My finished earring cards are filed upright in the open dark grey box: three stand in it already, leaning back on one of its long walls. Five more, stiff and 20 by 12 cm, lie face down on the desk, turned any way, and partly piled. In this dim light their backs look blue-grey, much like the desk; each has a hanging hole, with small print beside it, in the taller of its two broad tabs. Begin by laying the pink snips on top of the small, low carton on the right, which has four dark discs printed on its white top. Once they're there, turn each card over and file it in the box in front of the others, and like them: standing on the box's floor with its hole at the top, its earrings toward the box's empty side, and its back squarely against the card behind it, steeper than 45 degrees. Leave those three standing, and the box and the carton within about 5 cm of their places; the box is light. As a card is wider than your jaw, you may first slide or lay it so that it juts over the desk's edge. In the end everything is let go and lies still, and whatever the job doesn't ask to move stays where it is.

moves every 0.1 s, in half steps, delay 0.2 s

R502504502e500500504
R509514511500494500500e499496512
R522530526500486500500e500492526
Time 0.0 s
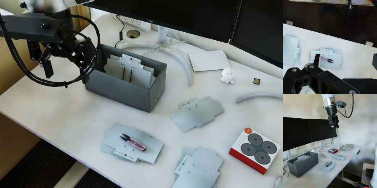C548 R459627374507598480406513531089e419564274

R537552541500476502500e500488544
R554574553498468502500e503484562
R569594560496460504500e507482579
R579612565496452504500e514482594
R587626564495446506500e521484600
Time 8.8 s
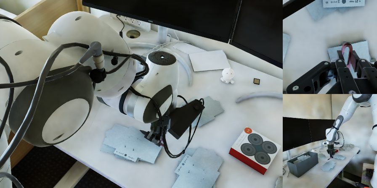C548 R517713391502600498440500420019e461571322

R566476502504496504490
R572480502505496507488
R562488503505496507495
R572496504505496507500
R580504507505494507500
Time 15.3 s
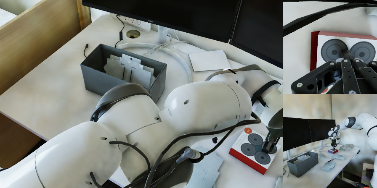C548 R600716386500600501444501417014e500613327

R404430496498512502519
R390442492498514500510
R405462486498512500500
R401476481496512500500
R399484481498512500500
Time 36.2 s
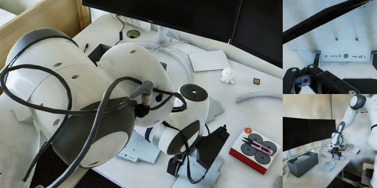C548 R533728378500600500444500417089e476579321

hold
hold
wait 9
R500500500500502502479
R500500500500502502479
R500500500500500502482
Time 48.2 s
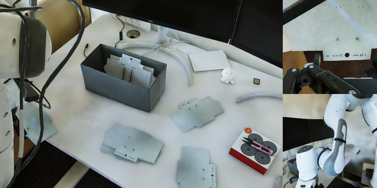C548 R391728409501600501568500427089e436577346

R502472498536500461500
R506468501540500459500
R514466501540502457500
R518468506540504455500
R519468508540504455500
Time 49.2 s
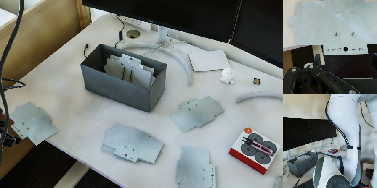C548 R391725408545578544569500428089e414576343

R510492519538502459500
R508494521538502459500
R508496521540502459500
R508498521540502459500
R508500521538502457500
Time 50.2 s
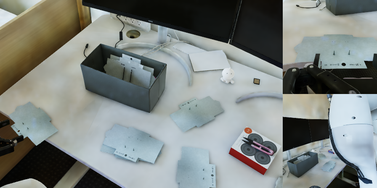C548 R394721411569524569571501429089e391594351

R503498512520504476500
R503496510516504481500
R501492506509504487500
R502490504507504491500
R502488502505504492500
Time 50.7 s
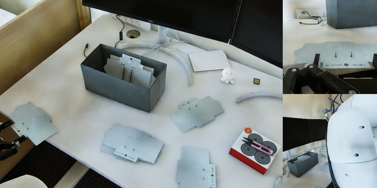C548 R395723412570503571571501430089e383606353

R502488502503504494500
R502492500503504494500
R502496498
R502498496
R503500494
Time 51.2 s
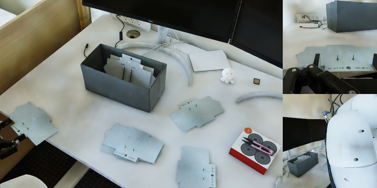C548 R395721413571500571571501429089e382608354

R503500494
R502498496
hold
hold
hold
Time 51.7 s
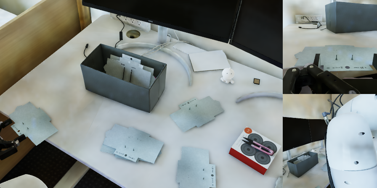C548 R395721413571499570570500429089e381609354

hold
R502504500
R502510500
R502512500
R500516500
R500520500
R498520502
R498518502
R498514502
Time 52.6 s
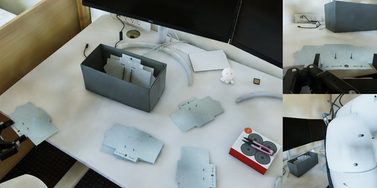C548 R395723413572499570570499428089e381610354

R498510502
R498508502
R500506502
R500506500
R500506500
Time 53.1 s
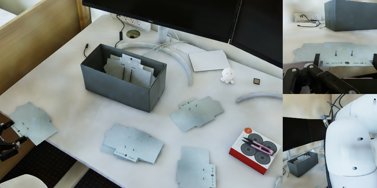C548 R395724413572499569569499428089e381611354

R500504500
hold
hold
hold
hold
R498500502500498502479
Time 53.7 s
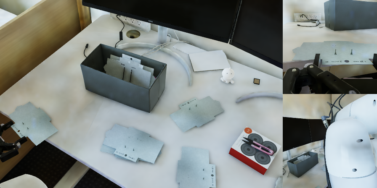C548 R395724412572499569569500428089e381611354

R498500502500498502479
R498500502498498500482
R500500502498498500488
R500500502498498500488
R500500500498500500488
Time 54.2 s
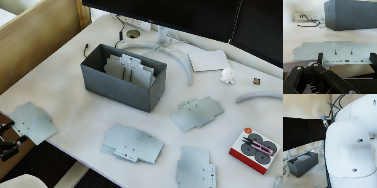C548 R395724413572499570570500428080e381611354

hold
hold
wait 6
R504480502495500506490
R507458507491500509490
R517430516482500519490
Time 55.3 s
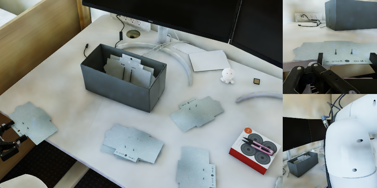C548 R395724413572500570570500428080e381610354

R528406523473500528490
R540390528469500533490
R548380528467498537490
R558378525467498535490
R562382522467496535490
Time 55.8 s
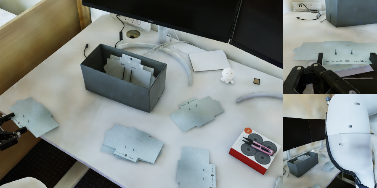C548 R397716417571519568569499428080e392594350

R567386518469496533490
R569392516469496533490
R575396515471498532490
R579398515471500532490
R581404515473502528490
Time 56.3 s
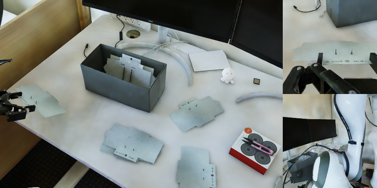C548 R408697425560553560571499430080e415570331

R581410515474502526490
R577420515476500524490
R575430517478500522490
R575440517480500520490
R575446517480500520490
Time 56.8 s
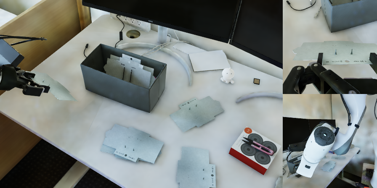C548 R421683429549571551572500430080e425562314

R573450518480500518490
R572452520480498516490
R574452527482498517490
R576456529482498517490
R580460531483498515490
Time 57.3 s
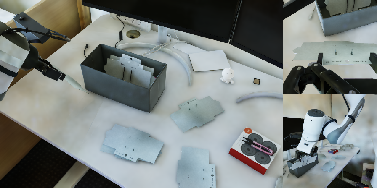C548 R434673432539582542573500432080e429561307

R581462533481496514490
R581468533481496514490
R581474533479496512490
R581484533477496512490
R579492535475496512490
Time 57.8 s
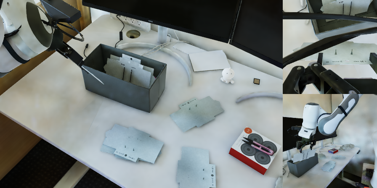C548 R449664437528589536576502435080e431561307

R581500541473494514490
R582504545473492514490
R584512552471490515490
R583520555470488517490
R560522547475492514490
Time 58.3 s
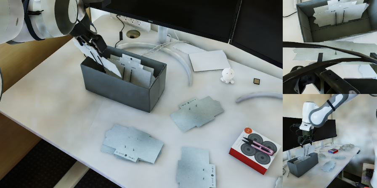C548 R465660442519594527579502438080e434562313

R550530549475492514490
R540536546475490514490
R534538545475490516490
R534540545475490516490
R532548547473490516490
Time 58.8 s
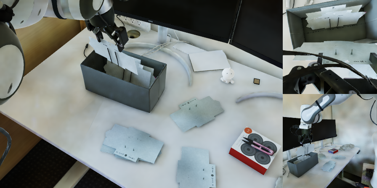C548 R477662449512598517583500444080e437566327

R528554549472488518490
R523568554470486519490
R529580557468486521490
R525592558468488521490
R519596558470488521490
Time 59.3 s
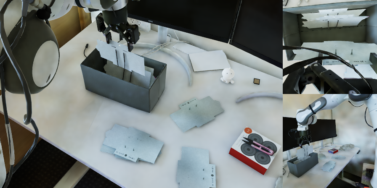C548 R483669455505600505587498451080e445574340

R512582549474492518490
R504574541480494516490
R503560530483496513490
R500550520485498511490
R499536512487500511490e541572532
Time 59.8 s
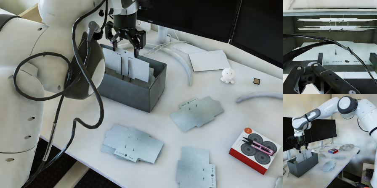C548 R486683463498600491590498457080e459591354

R499532508489500509490e542562522
R500528504491502509490
R502528500491506509490
R502526498491506507490
R498526496491506507490
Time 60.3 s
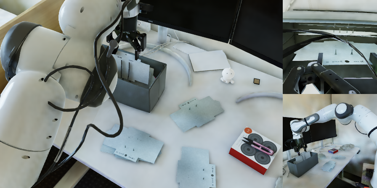C548 R487690466496599488592499461080e464600359

R496524496492506505490e531542509
R497522494492506505490e534540505
R497520494493508507490
R501518492493508507490
R503514490493508507490
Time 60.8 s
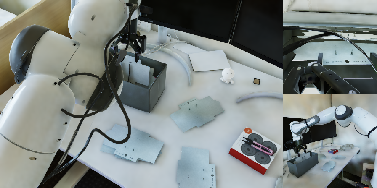C548 R486692467497599487592498462080e466603359

R501510490493508505490
R499506492493508505490
R497506492493508505490
R499506492492508505490
R499508492494506503490
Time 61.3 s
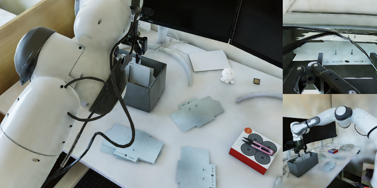C548 R487693467496599487592499461080e468604359

R500508496496504504490
R500504498
hold
hold
R498496500
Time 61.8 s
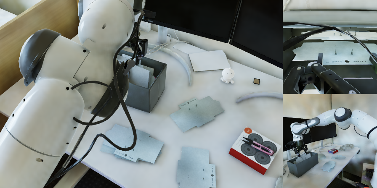C548 R487695466493598484591500458080e469607360

hold
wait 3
R500510498
R502520500
R500522500
R500526500
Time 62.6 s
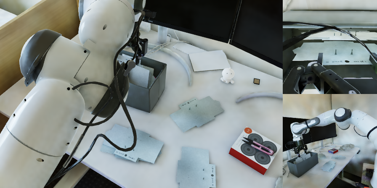C548 R487694466493598484591500458080e469607360

R502528502e518518500
R502528504e520522498
R499522506
R500522504
R500518502
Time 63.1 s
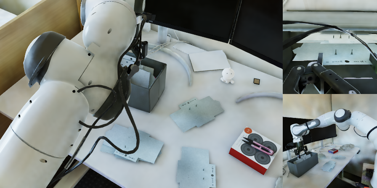C548 R487698466494598484591498459080e470609361

R498514504
R497512506e518518496
R497510506e518516496
R497508506
R500508502
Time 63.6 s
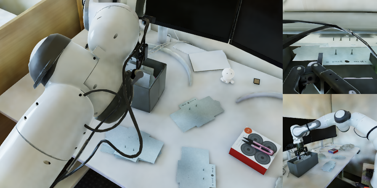C548 R487700466494598483591498459080e472611361

R498504502
R498502502
R496502504
hold
hold
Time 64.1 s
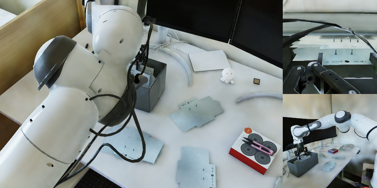C548 R487701466494599484591499458080e473612360

hold
hold
hold
hold
hold
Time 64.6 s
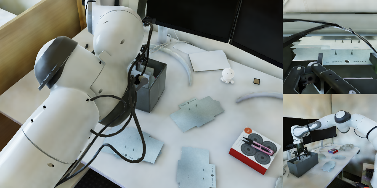C548 R487701466493599484591500458080e474613360

hold
R500500500500500500514
R500500498500500500509
R500500498500500500509
hold
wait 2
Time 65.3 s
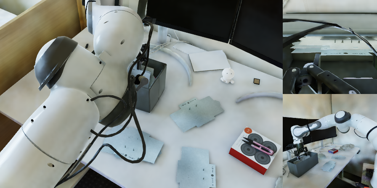C548 R487701466493599484591500458089e474613360

hold
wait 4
R499486484
R501474468
R501464440502500498500
R503456416
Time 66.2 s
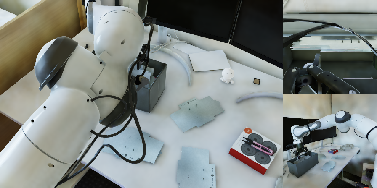C548 R487701466492598485591501458089e474612359

R503460420503500494500e536416415
R500466408503500494500e532414406
R499472402505500492500
R498484413505498492500
R500488406505498490500
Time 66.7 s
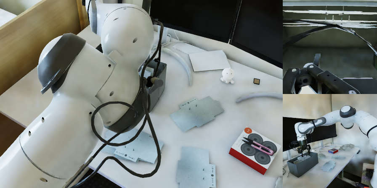C548 R487694456491599486591502458089e480603349

R501490402505500490500e504424404
R500492414505500490500e503438416
R502498408505500490500
R502506404507500491500
R503510416507500491500
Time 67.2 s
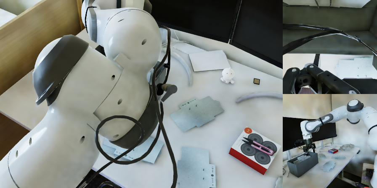C548 R487691440492599488591502459089e484592332

R504518412507500489500e491450417
R504526408509500489500e489454417
R503524422509502491500
R503536420509502491500
R505542418509502491500
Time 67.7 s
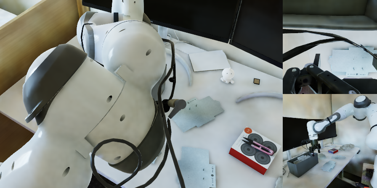C548 R487693427494599492591502459089e486586320

R504538432507500491500e491476447
R502540428507500491500e491480445
R502540426507502491500
R499536438507502493500
R500538432507502495500
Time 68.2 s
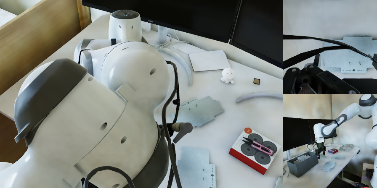C548 R487700413497600495591501460089e486584308

R502538426507502495500e484482448
R504530436507502495500e486484455
R502534430505502494500
R500538428505500494500
R499534440505500494500
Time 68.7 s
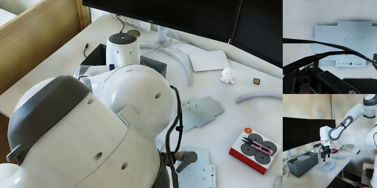C548 R487707401498600497591501459089e487583299

R501538442505502494500
R503540448505502494500e488490481
R504542452503502494500e491492489
R505538462
R504536474
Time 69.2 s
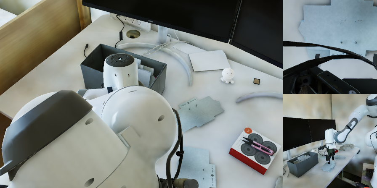C548 R487714390499600498592500460089e486583292

R503532484
R505530488
R503528494
R500524498
R500524502
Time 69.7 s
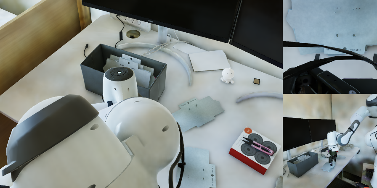C548 R487720384500600498592500460089e487583291

R500524504
R499522506
R499520506
R499516508
R501514508
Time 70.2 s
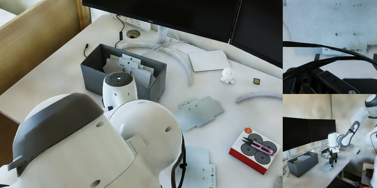C548 R487723383500600498592499460089e488584292

R501510510
R501508510
R501508510
R501508510
R503506508
